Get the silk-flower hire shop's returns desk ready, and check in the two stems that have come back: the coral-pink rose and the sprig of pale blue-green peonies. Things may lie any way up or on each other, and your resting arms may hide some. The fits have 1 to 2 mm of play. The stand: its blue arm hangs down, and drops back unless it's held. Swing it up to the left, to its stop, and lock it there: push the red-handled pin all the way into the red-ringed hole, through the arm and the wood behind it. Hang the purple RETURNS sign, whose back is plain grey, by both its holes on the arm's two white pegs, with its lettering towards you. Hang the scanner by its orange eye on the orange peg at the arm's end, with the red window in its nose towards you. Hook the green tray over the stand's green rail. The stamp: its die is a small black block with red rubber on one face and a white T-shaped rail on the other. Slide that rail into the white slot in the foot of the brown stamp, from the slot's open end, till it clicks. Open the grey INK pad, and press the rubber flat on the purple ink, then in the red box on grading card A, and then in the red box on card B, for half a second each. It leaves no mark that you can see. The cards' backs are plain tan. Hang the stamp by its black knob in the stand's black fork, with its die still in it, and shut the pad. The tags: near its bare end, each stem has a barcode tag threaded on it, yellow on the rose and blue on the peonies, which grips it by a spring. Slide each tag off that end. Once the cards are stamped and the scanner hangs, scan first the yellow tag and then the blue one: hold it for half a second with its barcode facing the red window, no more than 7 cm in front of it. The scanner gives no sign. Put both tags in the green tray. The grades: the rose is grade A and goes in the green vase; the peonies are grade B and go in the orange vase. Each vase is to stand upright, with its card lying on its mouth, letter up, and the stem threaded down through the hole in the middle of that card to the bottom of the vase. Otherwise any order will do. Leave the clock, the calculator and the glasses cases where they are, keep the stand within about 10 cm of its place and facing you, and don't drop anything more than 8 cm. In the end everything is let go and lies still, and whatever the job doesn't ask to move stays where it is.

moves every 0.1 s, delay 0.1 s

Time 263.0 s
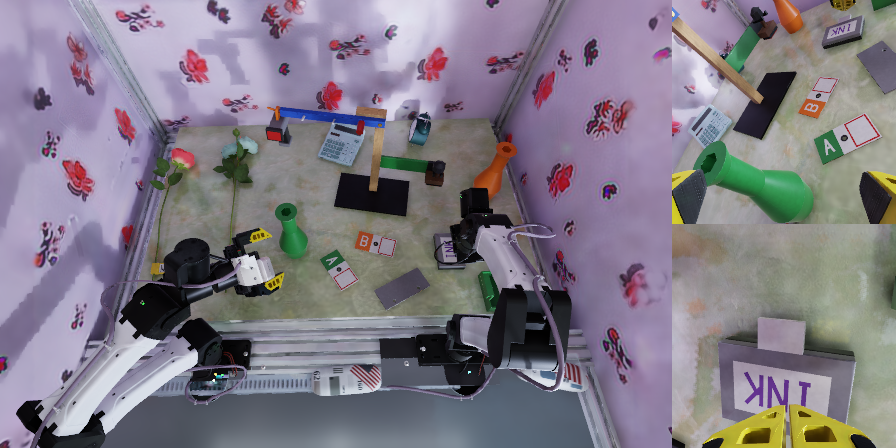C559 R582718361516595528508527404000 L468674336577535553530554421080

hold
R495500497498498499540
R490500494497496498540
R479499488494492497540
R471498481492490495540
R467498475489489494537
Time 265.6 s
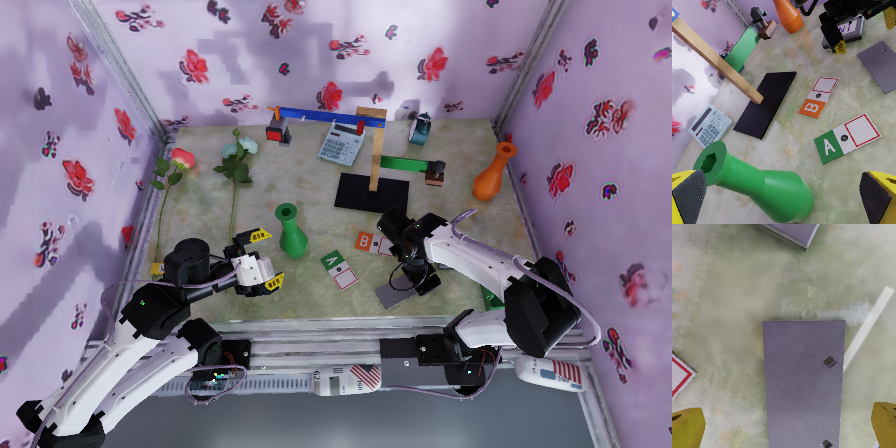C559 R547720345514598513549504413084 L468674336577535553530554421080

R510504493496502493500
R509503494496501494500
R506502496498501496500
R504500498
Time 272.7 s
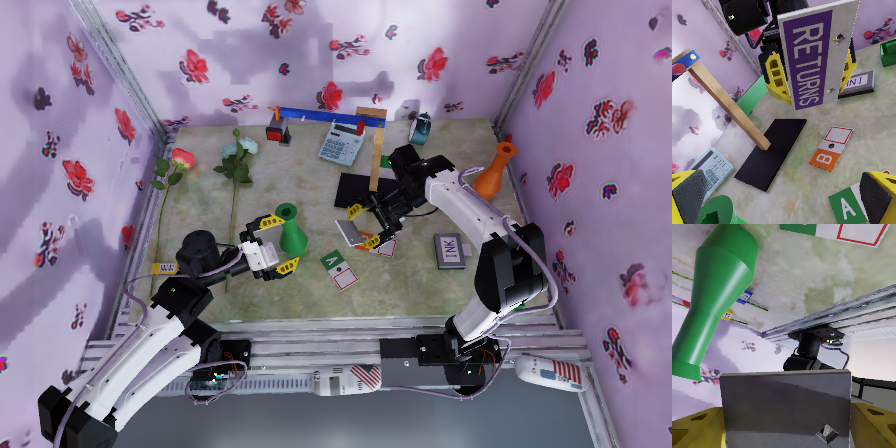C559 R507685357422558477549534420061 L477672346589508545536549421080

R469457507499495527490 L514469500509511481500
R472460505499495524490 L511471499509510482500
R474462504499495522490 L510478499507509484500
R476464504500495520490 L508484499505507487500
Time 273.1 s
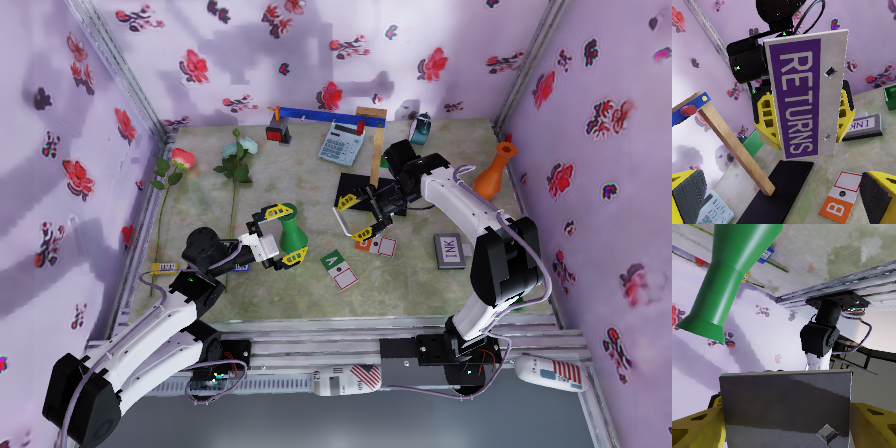C559 R502680359414544473545539419061 L481666348592492538537548421080

R479467503500495518490 L505485497504506489500
R482468502501496516490 L504485496504506490500
R484470502501496514490 L505487497504506490500
R485472501501496514490 L506492498502506491500
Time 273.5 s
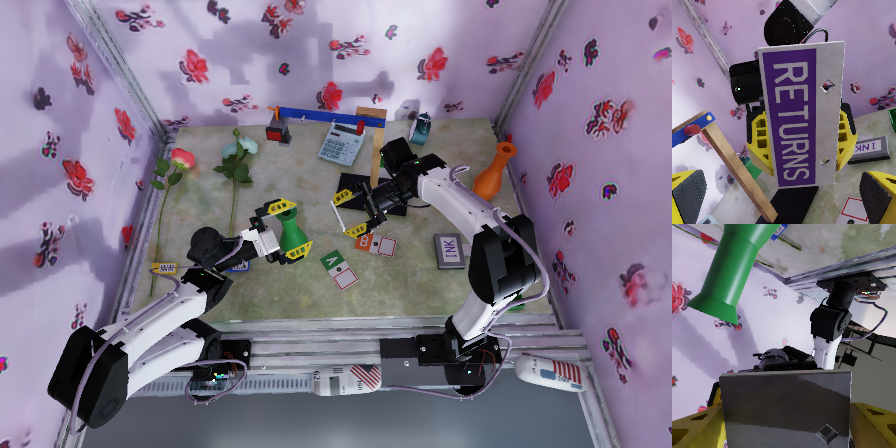C559 R499677360411537473542541419061 L483663350592482535539548421080

R486473500501495513490 L506493498502506491500
R486474499501495513490 L504492497502505492500
R488477498500495511490 L502494495502505494500
R489477498501496510490 L501495493501504496500
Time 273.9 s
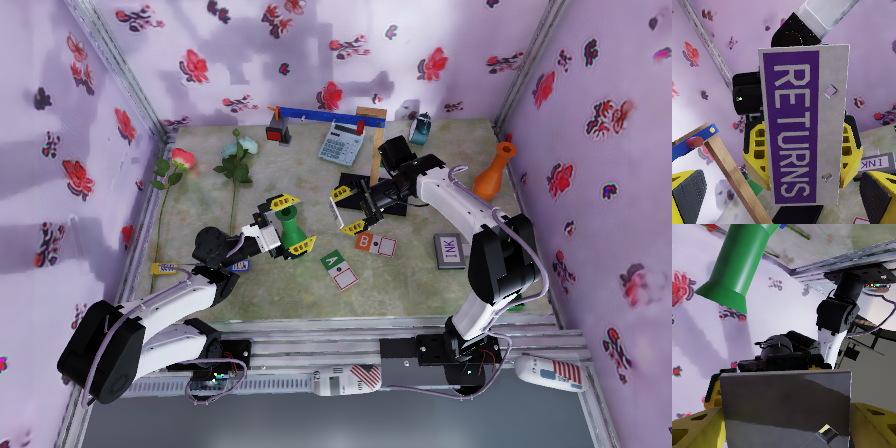C559 R497675361410533472541543419061 L484662352591475532540547421080

R491479498501496509490 L500498493500503497500
R491480498501496509490 L501502495499503499500
R492480497501496509490 L501504496498503500500
R492480497501495509490 L501506496497503500500
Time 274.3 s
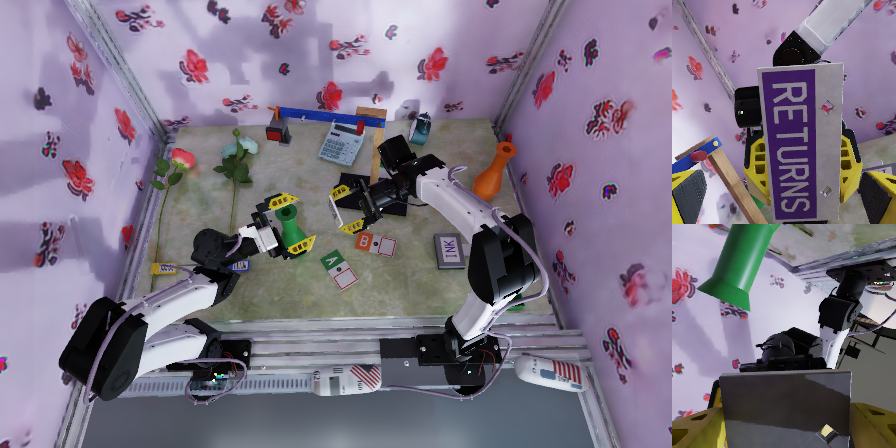C559 R497675361409532472540543419061 L484660350591472530540548422080

R493482497501496508490 L501506497497502500500
R495486498501497506490 L501505499
R498492499501498503490 L501502499
R499495500
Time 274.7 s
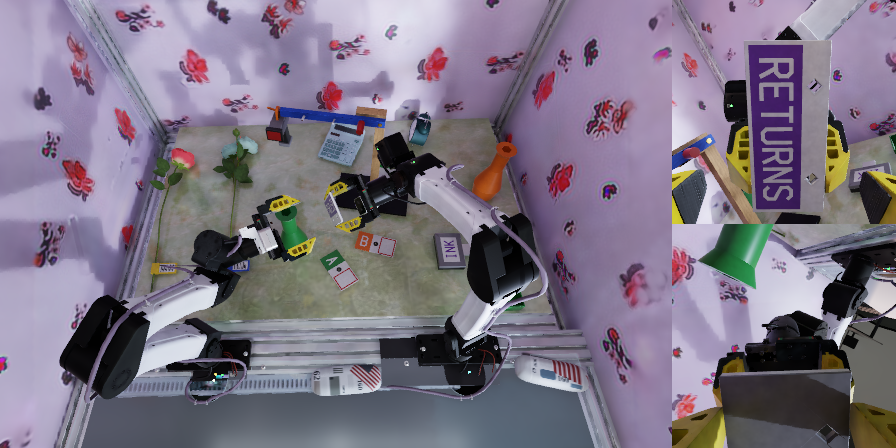C559 R495671360409526469540546421061 L484661350592473529539546420080

R500498500
R501502499
R501504498
R501504499
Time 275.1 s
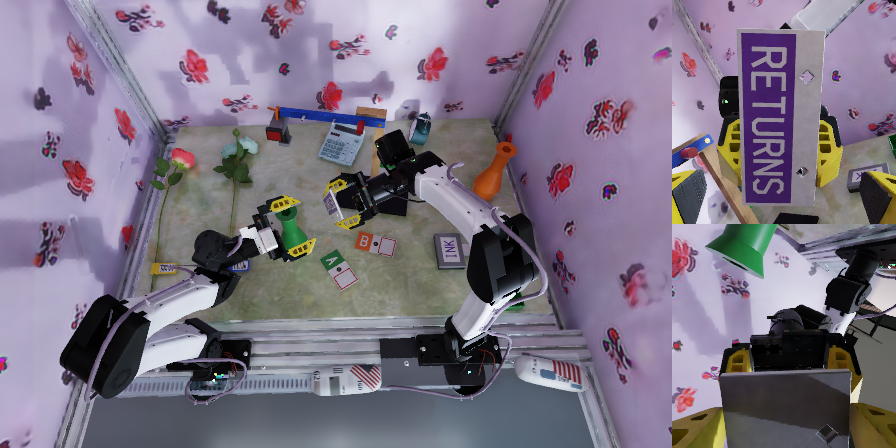C559 R495669361408525469540548422061 L484661350592473529538546420080

R501503499 L502499501
R501503499 L504498502
R500502499 L510495505501499501500
L514493508501497501500
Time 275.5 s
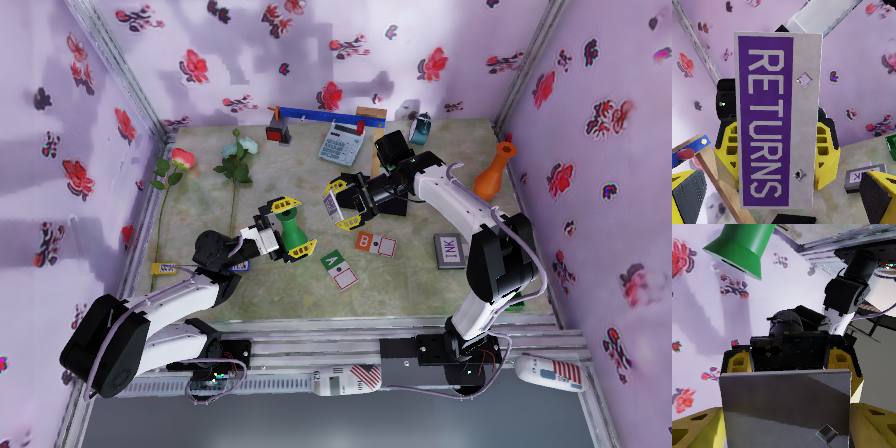C559 R495670360409526469540547422061 L486662349593474527537546419080

L518489512502496501500
L519488517502494501500
L513492518501493501500
L511494517501493502500
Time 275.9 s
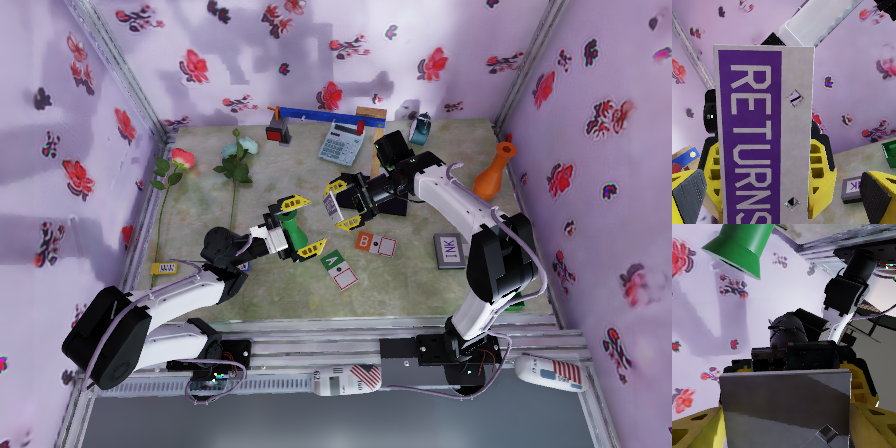C559 R495670360409526468540547422061 L491659349593473526536547419080

L511494516501494502500
L512493516501495501500
L509494515501495501500
L508496514500495501500
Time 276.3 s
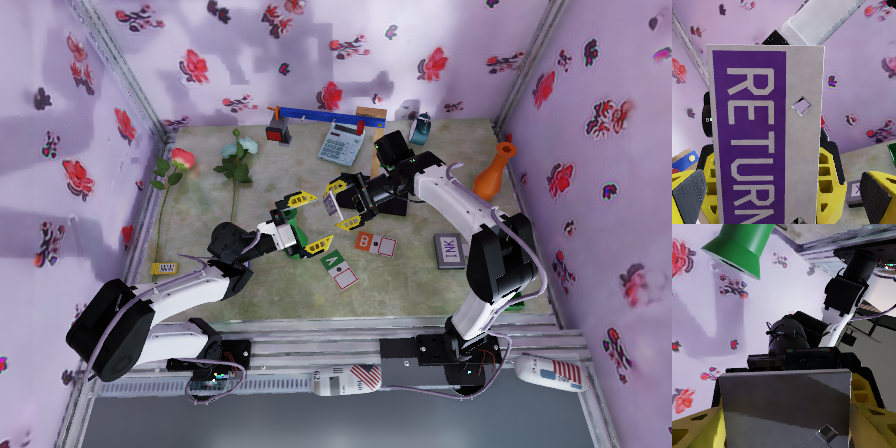C559 R495670360409526468540547422061 L494659351593474527536547419080

L508493512501495501500
L510492512501495501500
L508493513501495501500
L506495513501495501500
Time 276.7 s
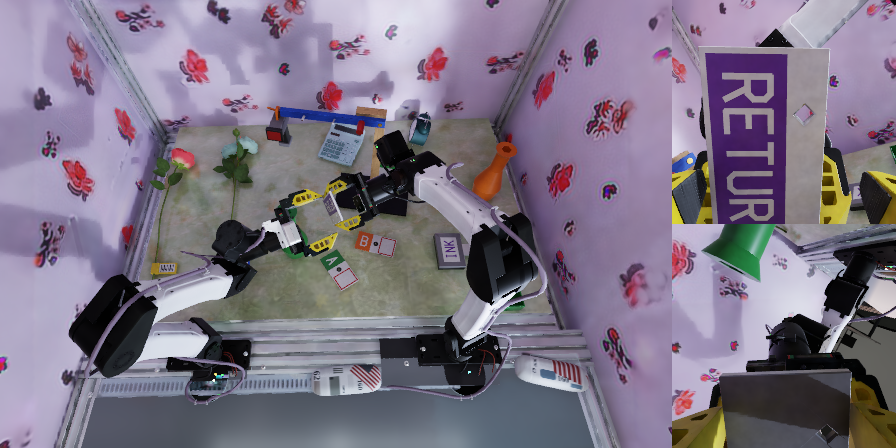C559 R495670360409526469540547422061 L496658351593473527537547420080

L505496513501495501500
L505496511501496501500
L504495510501496501500
L503494510501496501500
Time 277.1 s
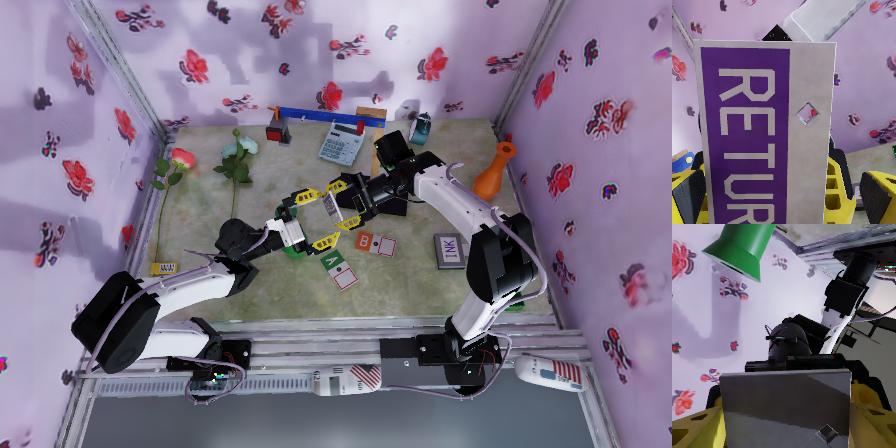C559 R495670360409526469540547422061 L497658352592474528537546420080

L502494510502496501500
L502494509502496501500
L502495509501496501500
L501496508501497501500
L501499506
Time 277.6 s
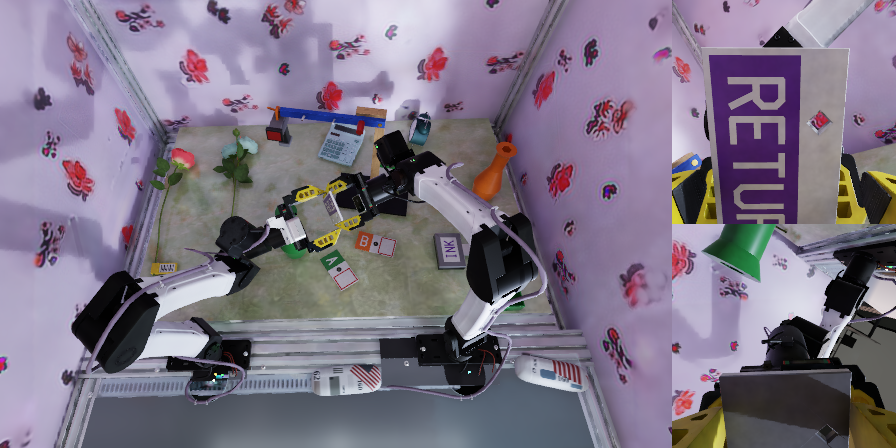C559 R495670360409526469540547422061 L498657353592474529539548421080

L501501503
L500502502
hold
hold
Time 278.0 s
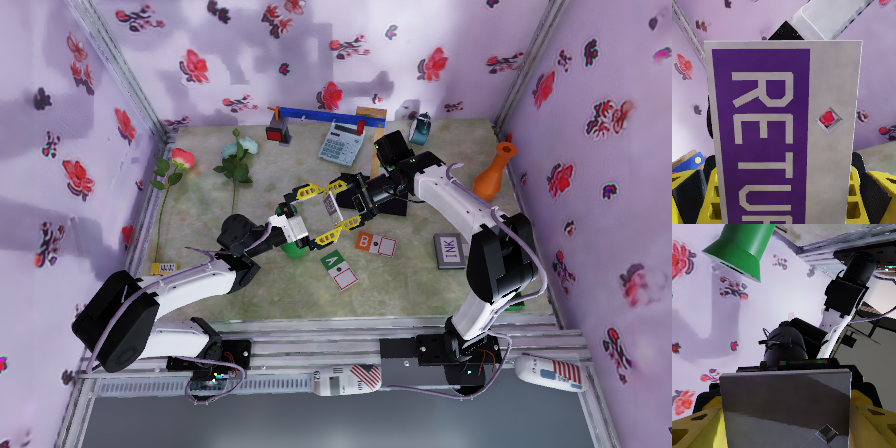C559 R495670360409526469540547422061 L498657354592475530539548421080

hold
L499499500500500500470
L499499500500500500470
L500499500500500500485
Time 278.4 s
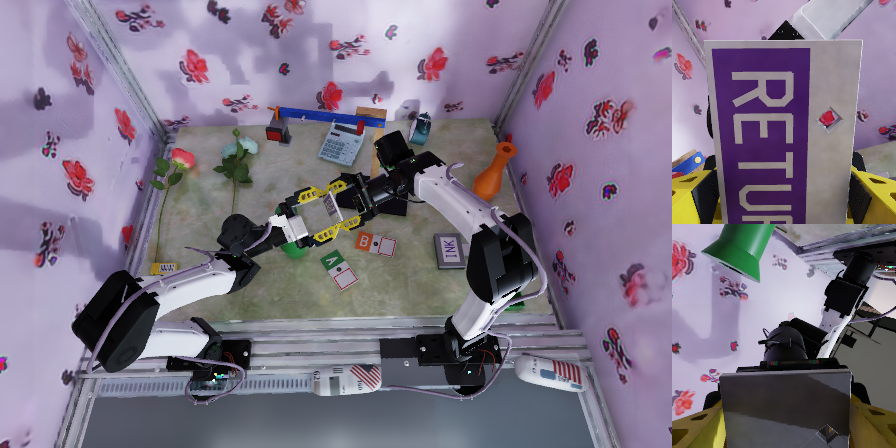C559 R495670360409526469540547422061 L498657354592475530539548421061

L500499499500500499490
L500499499500500499490
L499499500500500500490
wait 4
R501500500499500501521
R501500500499500500520
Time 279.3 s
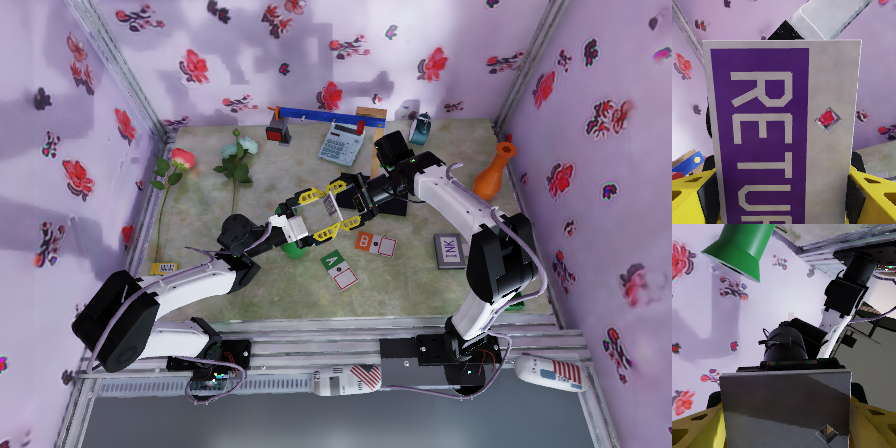C559 R495670360409526469540547422066 L498657354592475530539548421061

R501499500500500500514
R500498501 L500498499
R500498501 L500497499
R500498501 L499497499
R500498501 L499497499
R500498501 L499497499
R500498501 L500497498
R500498501 L500497499
R500498501 L500497499
R500498501 L499497499
R500498501 L499497499
R500498501 L500498499
R500498501 L500498499
